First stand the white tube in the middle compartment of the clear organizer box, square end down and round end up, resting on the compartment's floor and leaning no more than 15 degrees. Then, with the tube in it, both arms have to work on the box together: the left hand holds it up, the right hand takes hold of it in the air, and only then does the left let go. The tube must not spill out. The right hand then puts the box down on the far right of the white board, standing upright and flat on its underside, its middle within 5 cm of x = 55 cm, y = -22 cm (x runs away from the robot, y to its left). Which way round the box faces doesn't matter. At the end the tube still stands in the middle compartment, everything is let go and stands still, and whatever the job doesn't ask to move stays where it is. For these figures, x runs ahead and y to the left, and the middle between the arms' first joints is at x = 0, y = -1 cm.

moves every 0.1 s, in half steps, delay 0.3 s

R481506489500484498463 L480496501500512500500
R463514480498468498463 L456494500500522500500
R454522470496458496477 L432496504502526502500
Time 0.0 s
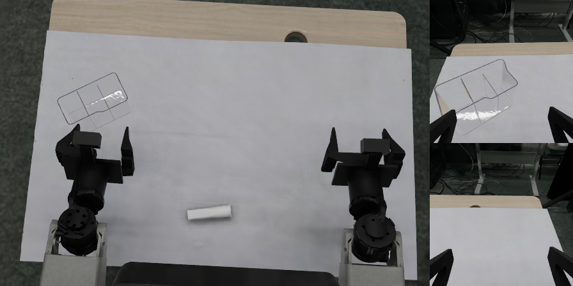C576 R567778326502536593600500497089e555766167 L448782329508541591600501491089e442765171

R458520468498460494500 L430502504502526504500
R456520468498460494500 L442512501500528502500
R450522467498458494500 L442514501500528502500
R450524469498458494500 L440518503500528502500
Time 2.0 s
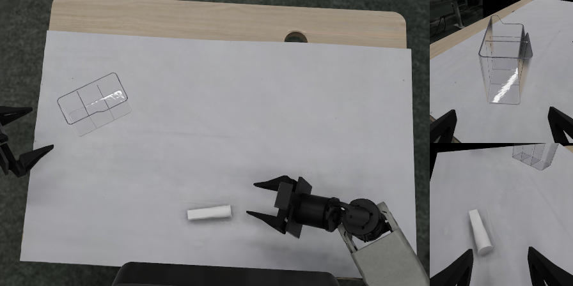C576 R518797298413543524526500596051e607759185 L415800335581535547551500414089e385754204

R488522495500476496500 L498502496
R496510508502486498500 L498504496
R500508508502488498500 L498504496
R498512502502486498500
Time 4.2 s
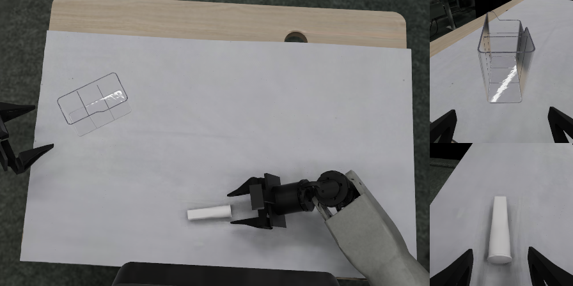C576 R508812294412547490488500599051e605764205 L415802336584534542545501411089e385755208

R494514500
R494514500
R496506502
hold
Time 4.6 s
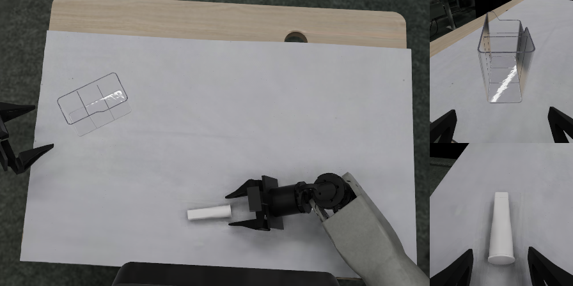C576 R507815294412547490488500599051e603765205 L415802336584534542545501411089e385755208

hold
hold
hold
hold
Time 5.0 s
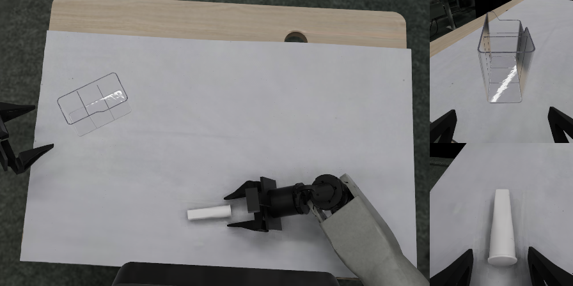C576 R507816294412547490488501599051e603765205 L415802336584534542545501411089e385755208

hold
R500500500500502500460
R500500500500502500460
R500500498498500500463
R500500498498500500477
R500500498500500500477
R500500498500500500478
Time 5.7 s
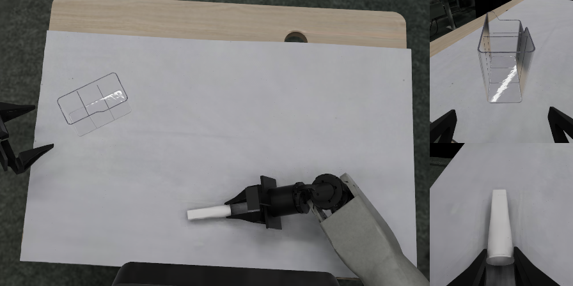C576 R507816294412547490489500599024e603765205 L415802336584534542545501411089e385755208

R496478502510490501490
R494456504520478501490
R492448508526472503490
R493448518530470502490
R491458520530470500490
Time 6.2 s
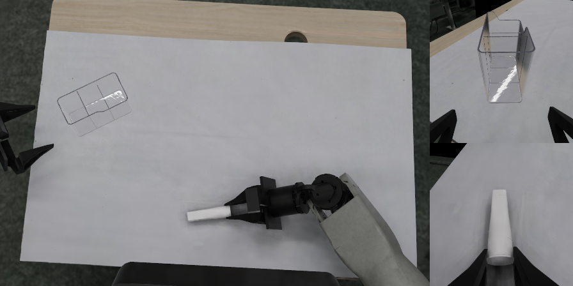C576 R506815293413547488485497599023e603765206 L415802336584534542545501411089e385755208

R487460517528470501490
R481458521528470503490
R479458523530470502490
R477456527530470502490
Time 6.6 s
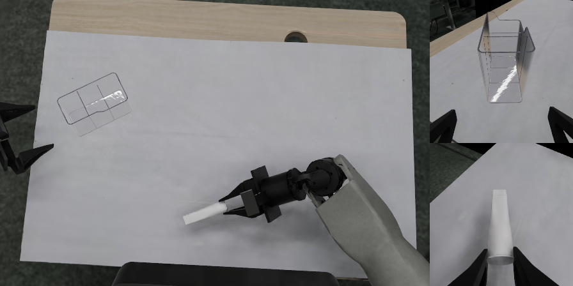C576 R504806295415549479465478591023e605764214 L415802336584534542545501411089e385755208

R473456525530470504490
R469456528530470504490
R467458528528470503490
R466458530528468503490
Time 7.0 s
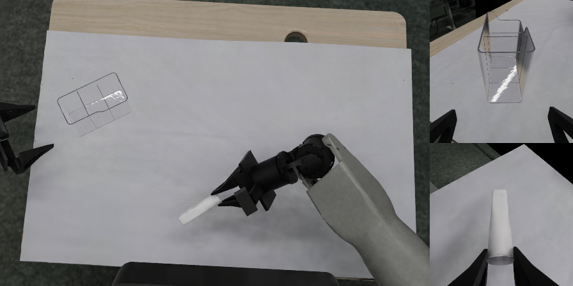C576 R500799299420553471447461575023e604764223 L415802336584534542545501411089e385755208

R464458534530470504490
R462458536530470504490
R464462534528470503490
R460462534528470503490e484478581
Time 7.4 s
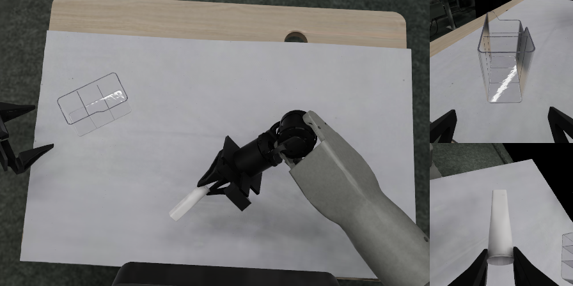C576 R494791303426558465433447552023e600764235 L415802336584534542545501411089e385755208

R460460538530470502490e488472585
R462460542532470502490
R462460548530470502490
R456462538528470505490e478464583
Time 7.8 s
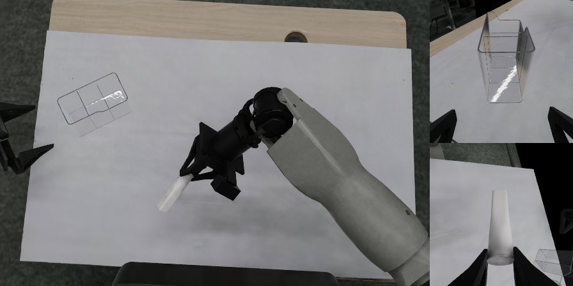C576 R486785307433563461426438525023e595762248 L415802336584534542545501411089e385755208

R452466535528470505490e482458585
R458464542530470502490
R463462552532470500490
R461462552534466502490e548282694
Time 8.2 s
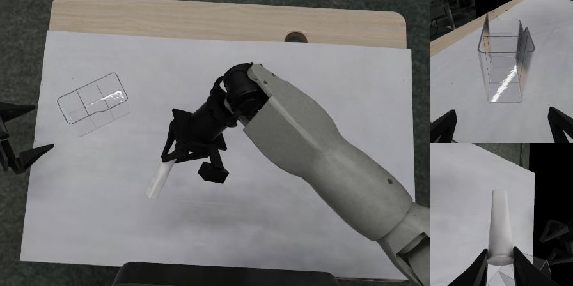C576 R477779313440569460425433496023e591756262 L415802336584534542545501411089e385755208

R459464558542458500490e533238709
R456464570548452499490e509206718
R448456579556444501490e483184719
R444454587562436501490e459172712
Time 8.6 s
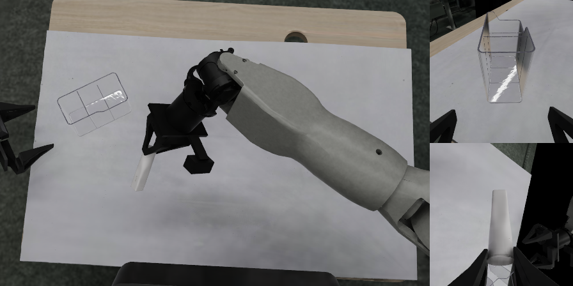C576 R470775316443573461428433480023e592745277 L415802336584534542545501411089e385755208

R443454597568430500490e437168704
R439452599574422500490e416174689
R439452605578416500490e401184673
R440452611582410498490e390204654
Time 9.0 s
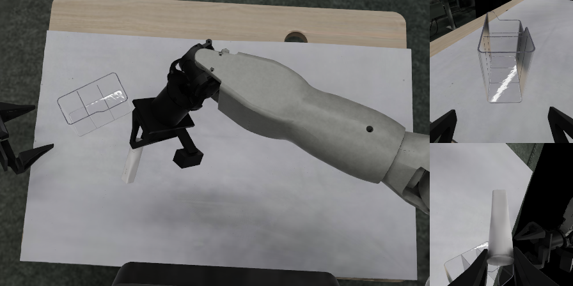C576 R464773319445575464432435468023e592732290 L415802336584534542545501411089e385755208

R442454613586406495490e383226636
R444454613588402493490e378252617
R444456609588402493490e375276599
R445460603586402491490e376300581
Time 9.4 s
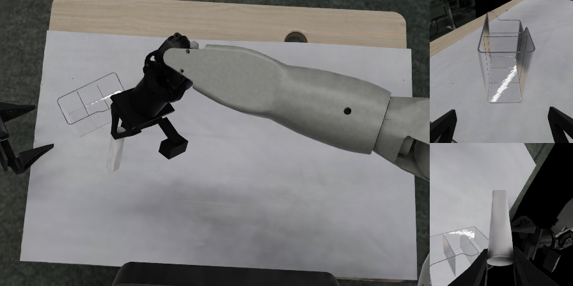C576 R456770324447579470440439448023e587717302 L415802336584534542545501411089e385755208

R449464595582406490490e381328564
R450468585576412490490e390358548
R452472573568420490490e404392533
R455480558562430491490e419424522
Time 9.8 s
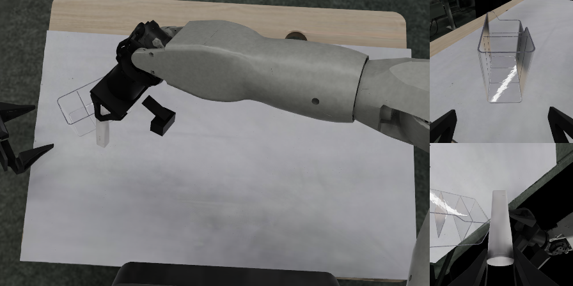C576 R448767333452585479458457420023e577699311 L415802336584534542545501411089e385755208

R460488546552442493490e439454513
R471492526532462496490e464486504
R484504509512486499490
R498516500
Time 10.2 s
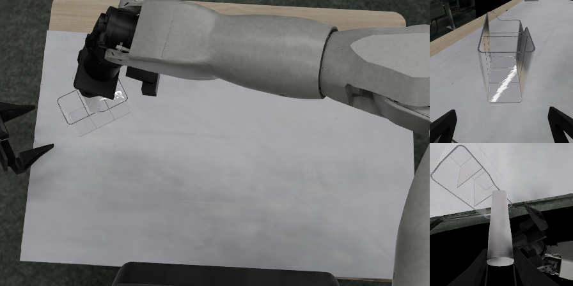C576 R441765343460591493493489401023e565686316 L415802336584534542545501411089e385755208

R506526502e508540494
R504516500e508540494
R504516496
R506520498
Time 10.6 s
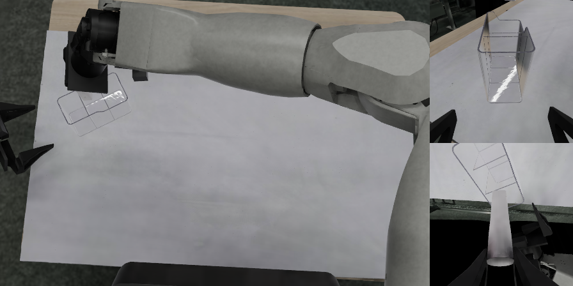C576 R438764345461592498505500400023e560684317 L415802336584534542545501411089e385755208

R504516504
R502514504
R500508502
R500506500e502514498
